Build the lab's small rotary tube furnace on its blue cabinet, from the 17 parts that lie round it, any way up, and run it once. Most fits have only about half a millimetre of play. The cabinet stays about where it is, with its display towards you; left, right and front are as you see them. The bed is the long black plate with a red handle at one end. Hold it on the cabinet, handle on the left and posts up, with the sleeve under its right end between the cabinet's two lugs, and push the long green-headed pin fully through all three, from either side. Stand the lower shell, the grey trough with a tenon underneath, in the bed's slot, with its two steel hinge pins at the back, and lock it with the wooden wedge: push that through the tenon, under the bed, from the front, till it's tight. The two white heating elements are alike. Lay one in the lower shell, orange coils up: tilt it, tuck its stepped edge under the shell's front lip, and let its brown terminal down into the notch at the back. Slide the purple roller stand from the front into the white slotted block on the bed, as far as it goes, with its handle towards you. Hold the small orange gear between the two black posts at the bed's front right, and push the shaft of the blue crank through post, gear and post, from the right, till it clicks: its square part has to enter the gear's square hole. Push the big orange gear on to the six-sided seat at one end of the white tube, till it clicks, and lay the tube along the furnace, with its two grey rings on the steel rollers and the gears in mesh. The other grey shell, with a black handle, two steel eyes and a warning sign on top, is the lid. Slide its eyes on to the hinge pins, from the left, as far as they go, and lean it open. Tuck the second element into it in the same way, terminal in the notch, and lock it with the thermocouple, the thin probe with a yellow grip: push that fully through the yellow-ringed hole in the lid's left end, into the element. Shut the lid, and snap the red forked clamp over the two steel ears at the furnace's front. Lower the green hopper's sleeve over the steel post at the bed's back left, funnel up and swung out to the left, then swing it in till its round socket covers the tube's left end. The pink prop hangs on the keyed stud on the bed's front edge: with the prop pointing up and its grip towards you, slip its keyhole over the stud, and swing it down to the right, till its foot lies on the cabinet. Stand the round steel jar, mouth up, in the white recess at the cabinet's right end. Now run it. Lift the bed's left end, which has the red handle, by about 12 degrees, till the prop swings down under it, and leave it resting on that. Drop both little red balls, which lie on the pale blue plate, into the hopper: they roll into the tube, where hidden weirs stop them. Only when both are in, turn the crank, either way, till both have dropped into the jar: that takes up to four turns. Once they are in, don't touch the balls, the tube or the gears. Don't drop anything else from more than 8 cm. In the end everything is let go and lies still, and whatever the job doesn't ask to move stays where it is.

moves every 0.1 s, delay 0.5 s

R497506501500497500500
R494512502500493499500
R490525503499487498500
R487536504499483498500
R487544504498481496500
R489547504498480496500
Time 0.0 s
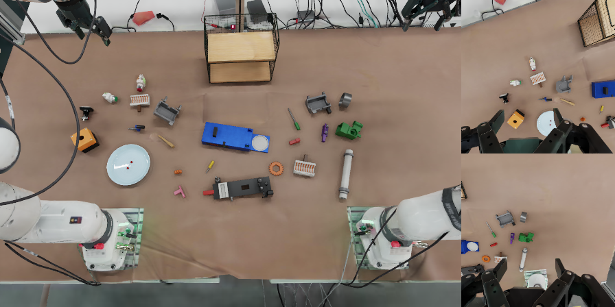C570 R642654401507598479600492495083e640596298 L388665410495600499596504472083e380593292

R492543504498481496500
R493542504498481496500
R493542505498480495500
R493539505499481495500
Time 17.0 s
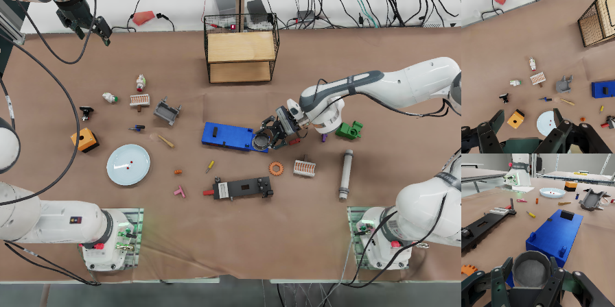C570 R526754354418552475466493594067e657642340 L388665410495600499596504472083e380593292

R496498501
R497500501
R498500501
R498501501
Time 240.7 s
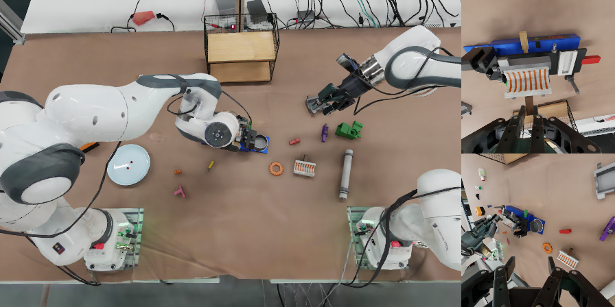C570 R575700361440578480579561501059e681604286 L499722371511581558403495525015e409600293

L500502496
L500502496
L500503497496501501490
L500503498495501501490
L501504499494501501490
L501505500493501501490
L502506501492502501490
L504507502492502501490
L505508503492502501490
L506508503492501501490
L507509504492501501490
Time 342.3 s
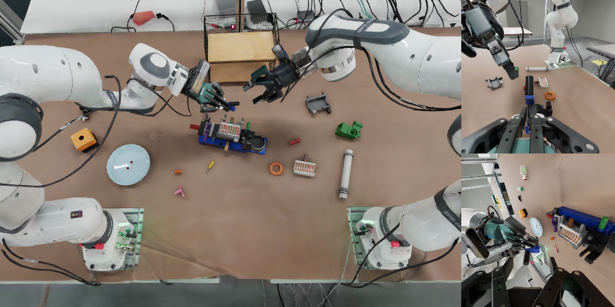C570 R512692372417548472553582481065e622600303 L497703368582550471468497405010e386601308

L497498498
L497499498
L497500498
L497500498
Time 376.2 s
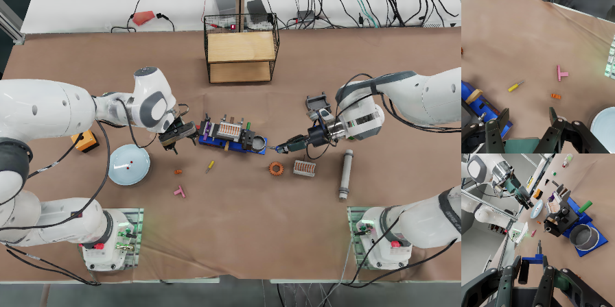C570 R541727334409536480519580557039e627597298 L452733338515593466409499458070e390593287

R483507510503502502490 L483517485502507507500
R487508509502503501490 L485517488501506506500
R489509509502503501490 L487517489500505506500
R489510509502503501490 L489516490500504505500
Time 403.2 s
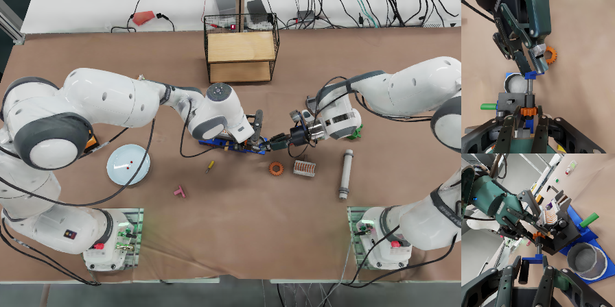C570 R526733340406531483515578560039e620606310 L511737346523597495480500402030e408608309

R493500501
R493500502
R491500502
R491500502
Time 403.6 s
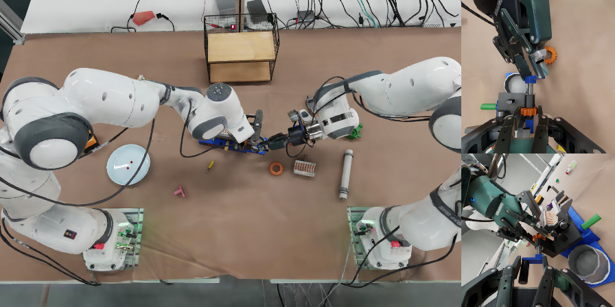C570 R524733340407531483515578560039e619606311 L511737346523597495480500402030e408608309

R491500502
R491500502
R491500502
R491500502
R491500502
R491500502
R491500502
R491500502
R491500502
R491500502
R491500502
R491500502
R493500501
R496500501
R498500500
R500500500
R499500499
R498500499500501499490
R497501499504502499490
R496503499509502499490
R495503500512500498490
R494503501514498497490
R495502502513497496490
R498501502512496495490
R499500501509497494490
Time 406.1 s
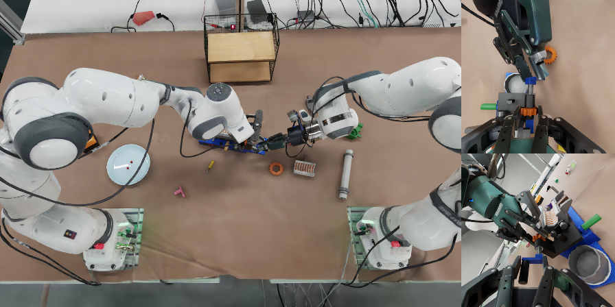C570 R524734340406531484516578560039e619606311 L511737346523597495480500402030e408608309

R497499502506498493490
R496498501503499494490
R494498501499501495490
R493498501495502497490
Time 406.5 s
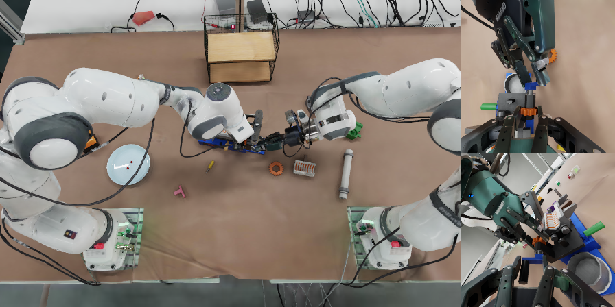C570 R521734341407533486515572568039e618606310 L510737346523597495479500402030e408608309

R491498501493503499490 L502499500
R490499501491503502490 L502499500
R489499502489503504490 L502499500
R488500503487501507490 L502499500
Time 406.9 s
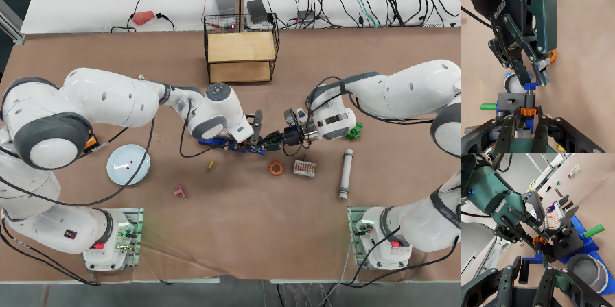C570 R521734341408537487517569570039e617605308 L510737346523597495479500402030e407608309

R487500504486500509490 L502499500
R488500505486498509490 L502499500
R488500505487495508490 L502499500
R488500506489494506490 L502499500
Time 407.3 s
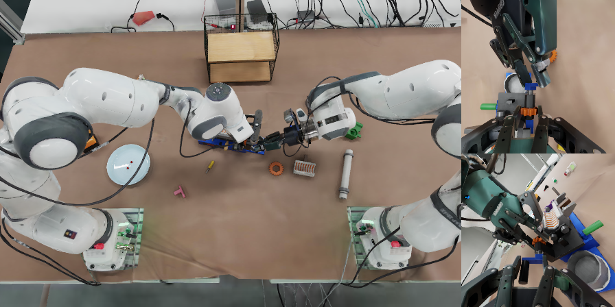C570 R521734341408537486520573565039e617605308 L510737346523597495479500402030e407608309

R489499506490494504490 L502499500
R489499505493495501490 L503499500
R489498505495496499490 L503499500
R488498504499498498490 L503499500
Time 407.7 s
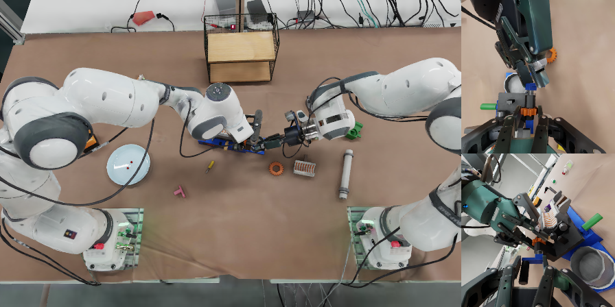C570 R521733341406530484517582555039e618607311 L510737346523597495479500402030e407608309

R488498503502499497490 L503499500
R488499502508500496490 L503499500
R488500502513501496490 L503499500
R488500502515500496490 L503499500
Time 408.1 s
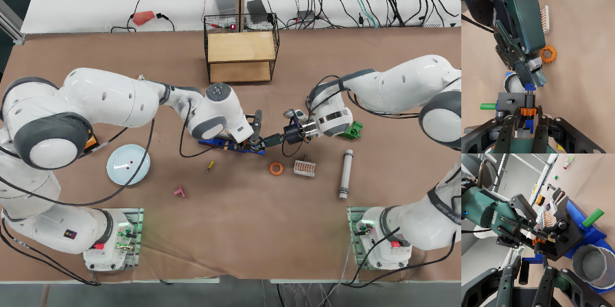C570 R521733341406526479513587548039e618610315 L510737346523597495479499402030e407608309

R488500502514500497490 L503499500
R489500502511500498490 L503499500
R495500501507500499490 L503499500
R496500501505500499490 L503499500
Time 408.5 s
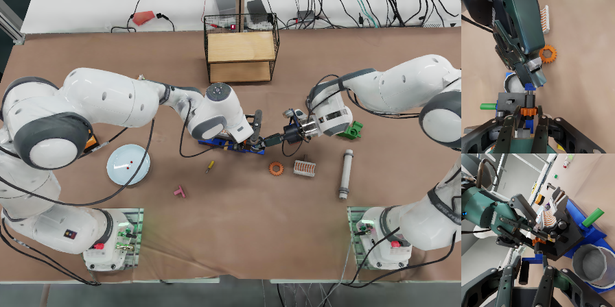C570 R521733341406527479514586549039e618609315 L510737346523597495480499402030e407608309

R496500501505500499490 L503499500
R496500501505500499490 L503499500
R496500501505500499490 L503499500
R496500501504500499490 L503499500
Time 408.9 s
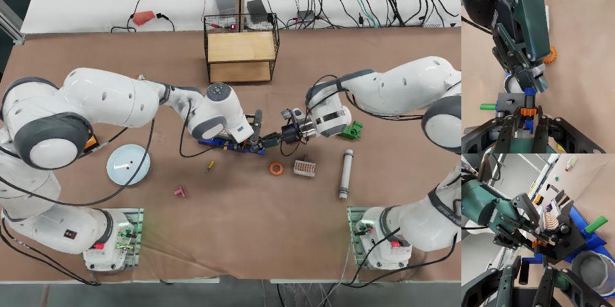C570 R519734341407531481515581557039e617608312 L510737346523597495479499402030e407608309

R496500501504501499490 L503499500
R496500501504501499490 L503499500
R496500501504500499490 L503499500
R496500501504500499490 L503499500
R496500501504500499490 L503499500
R496500501504500499490 L503499500
R497500500502500499490 L501499499
R499500500501500500490 L499498498500500501490
R499500500501500500526 L499498498500500501527
R499500500501500500526 L499498498500500501527
R499500500501500500526 L499498498500500501527
R499500500501500500522 L495500497500500501519
R500500500501500500508 L487506497499499503508
L484509499499499503500
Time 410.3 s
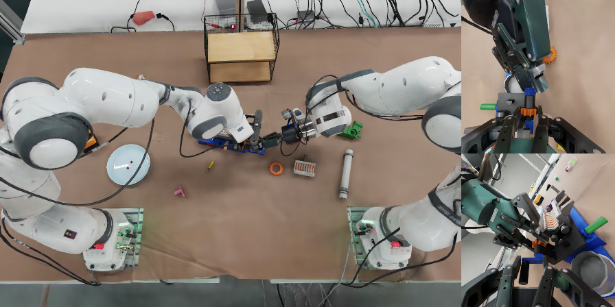C570 R519734341407531481515581557039e617608312 L510737346523597495479499402030e408608309

L483509499499499503500
L486507500
L490504500
L495501500
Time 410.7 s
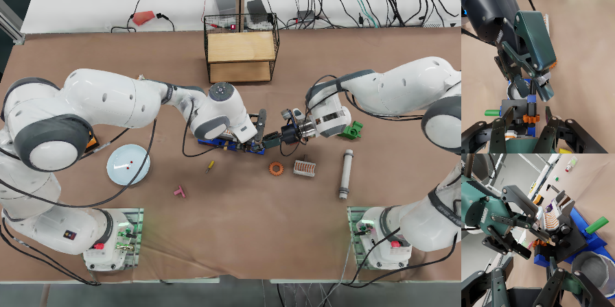C570 R518734341407531482515581557065e617608312 L514734346525597496478502402057e408608308

L499499500
L500497500
L501498500
hold
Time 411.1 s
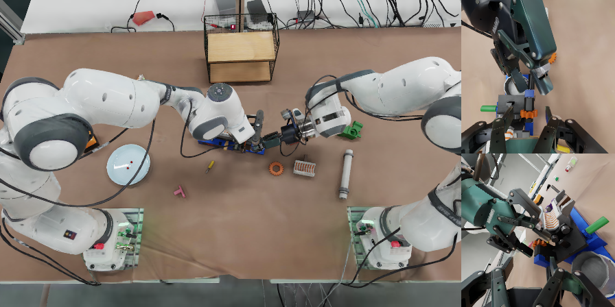C570 R518734341407531482516581557066e616608312 L511737346523597495480500402057e408608309

hold
hold
hold
hold
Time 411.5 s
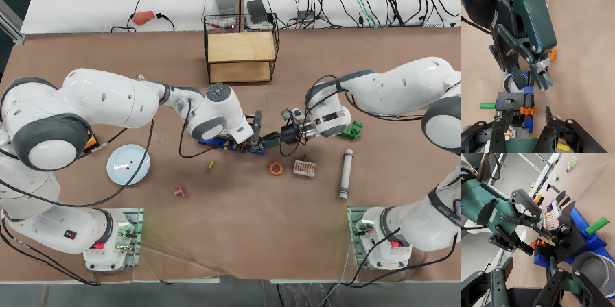C570 R518734341407531482515580558066e616608312 L509737346522597495480500402057e407607308

hold
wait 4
R509493500 L499491502
R518487502 L497481502
R528482503504497498500 L495470502497497498500
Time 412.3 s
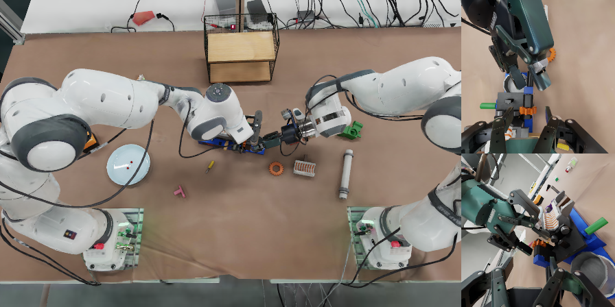C570 R518734342407531482516580558066e617608312 L510736345522597495479500402057e407607308

R536476501508493497500 L493461501494495497500
R544475496513487495500 L489457502490491494500
R548476492517484494500 L486458503487488491500
R551481488519482493500 L483462504484487490500
R552487485519480492500 L481466504483486490500
R553493484519479491500 L481467505482487490500
R553498484518479490500 L482467506481487490500
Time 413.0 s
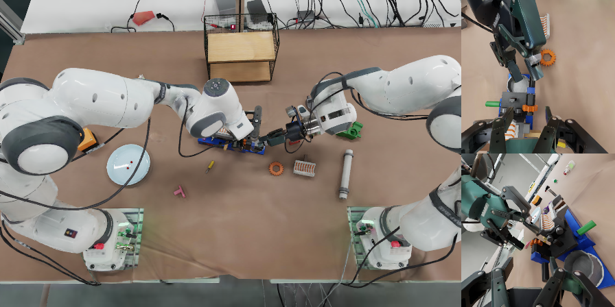C570 R524732344408534482516577561066e619606310 L510730346525597494484498401057e405604306

R552501485518478490500 L483466506481487490500
R551502486517478491500 L484465507480487491500
R551502486517477491500 L486464508480488491500
R551503487516476491500 L488462509480488491500
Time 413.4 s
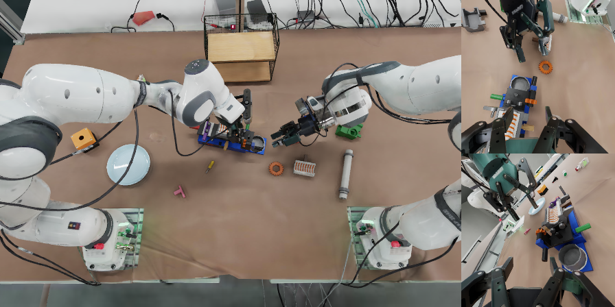C570 R538729343414543474509564576066e624600303 L506718348536592483498483402057e398600303

R551503487515476491500 L492465509483490491500
R550503488515476491500 L495469509485492492500
R550503489514475491500 L499476507488494493500
R550504489514475491500 L502480505490495494500
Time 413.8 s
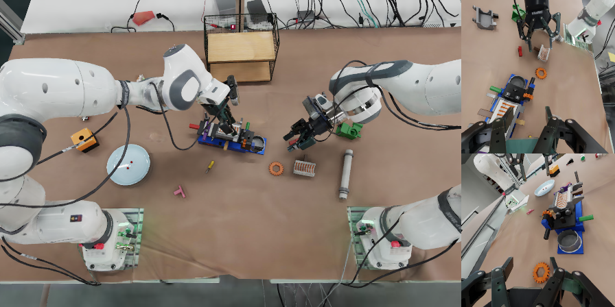C570 R551730340424555465496549587066e627597298 L500711350546584471510463408057e392598301

R550504489513474492500 L504484504493496495500
R551504489512474492500 L506487503495497495500
R552505489511473493500 L506488503496498496500
R552505489510473493500 L506489503497499496500
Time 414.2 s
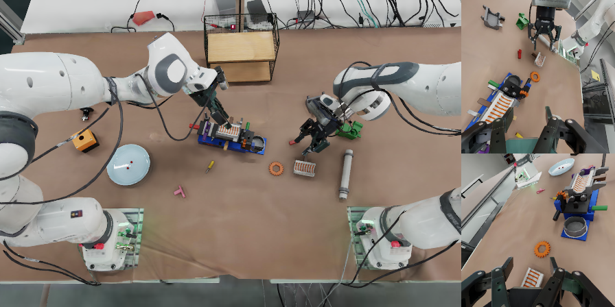C570 R564732337438566457477538590066e630595295 L495704353553576463517447417057e389597300

R552505489509473494500 L506489503497499497500
R552505489508473494500 L505490504498499497500
R552505489507472495500 L504493503
R552505489507472495500 L503497502
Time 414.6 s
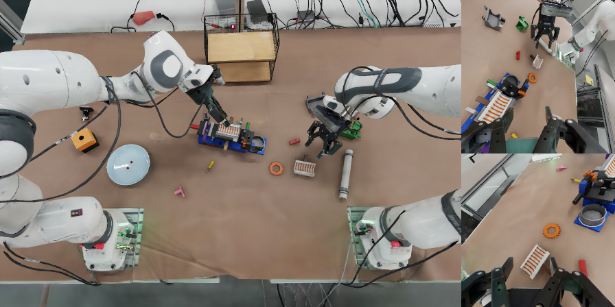C570 R577735333455574451457530585065e631594292 L495702353556573461518443420057e388597300

R552506489506471496500 L502500500
R552507488505471496500 L502501500
R539504492505480497500 L502501500
R535505492504481498500
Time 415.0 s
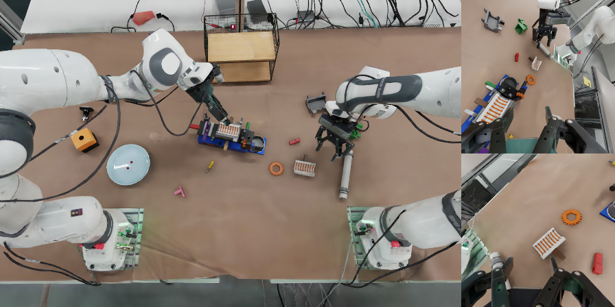C570 R590738330472580447436526572065e632594291 L495700353558571460518441421057e388597300

R532506493504482498500
R532507493504482498500
R525504496503487498500
R520505496503488498500
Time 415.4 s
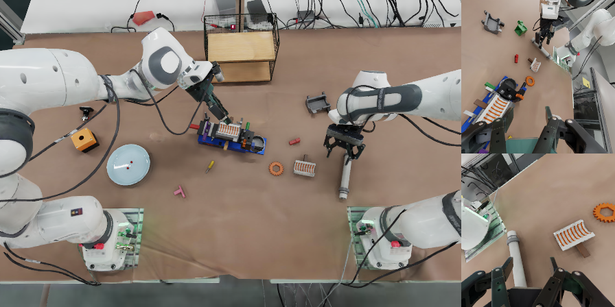C570 R602742326490582444420526553065e632594291 L496699354558570460518440422057e388597301

R517506497503489498500
R516507497503489498500
R513506498503490498500
R510507498502492498500
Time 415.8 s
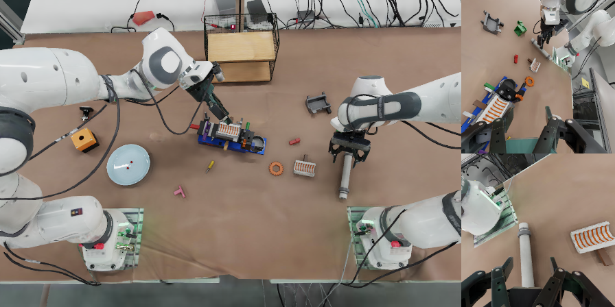C570 R609744323499583444412526540065e632594291 L496699354559570459517440422057e387597301

R508507499502494498500
R507509498502495498500
R507510498502495498500
R507510499502495497500
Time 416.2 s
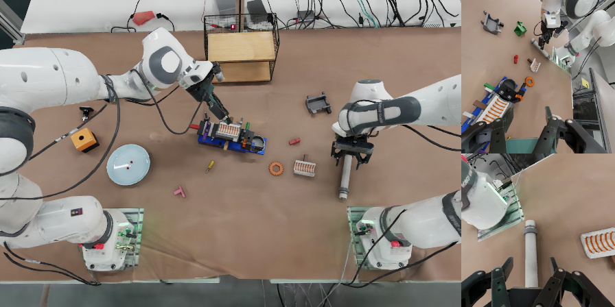C570 R612746321503583444409525533065e632594291 L496699354559570459517440422057e387597301

R506508500502496497500
R506507502502496497500
R506506503502496497500
R506505503501496497500
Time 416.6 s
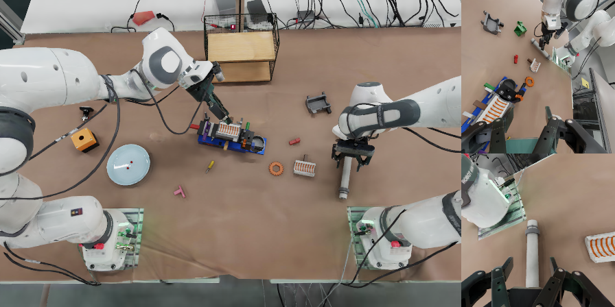C570 R613748319504583444408525531065e632594291 L496699354559570459517440422057e387597301

R506505503501496497500
R506505503501497497500
R504504503501498498500
R502503503
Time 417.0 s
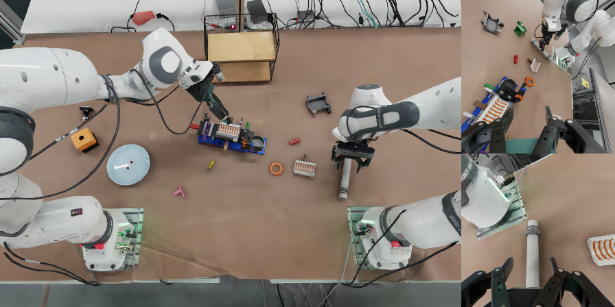C570 R613749318504583445408524530065e632594291 L496699354559570459517440422057e387597301

R501501502
hold
R500499502
R499499502
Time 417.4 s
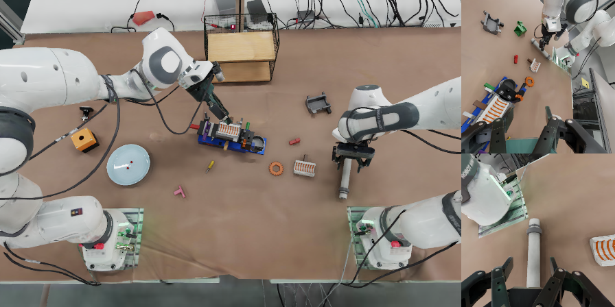C570 R614749319506584445407525528065e632594291 L496699354559570459517440422057e387597301

R499499502
R499499502
hold
hold
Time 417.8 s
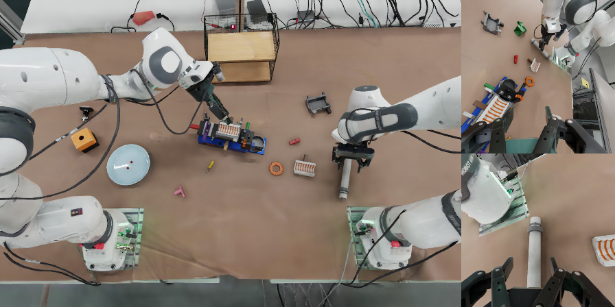C570 R615750319508584446407526527065e631594292 L496699354559570459517440422057e387597301

hold
hold
hold
R500504496
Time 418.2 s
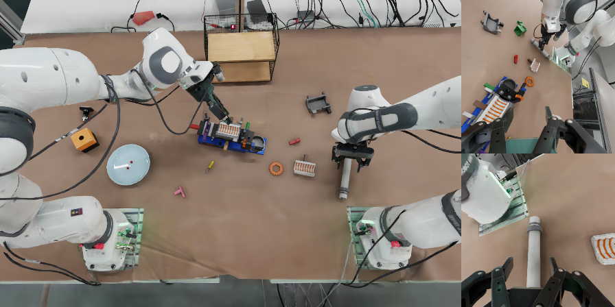C570 R615750319508584446407526528065e631594292 L496699354559570459517440422057e387597301

R500509494
R501513491
R501516490
R501517488
R501516488
R501513489
R501511490
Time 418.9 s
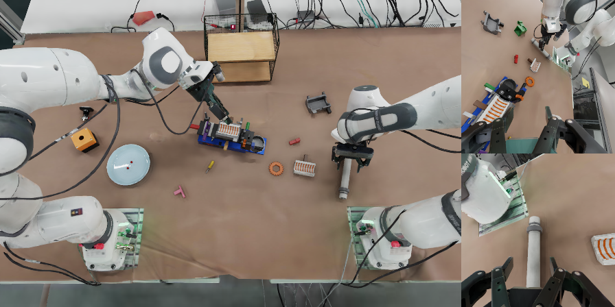C570 R615751319508584446407526527065e631594293 L496699354559570459517440422057e387597301

R500510491
R500508492
R500508492
R500507492
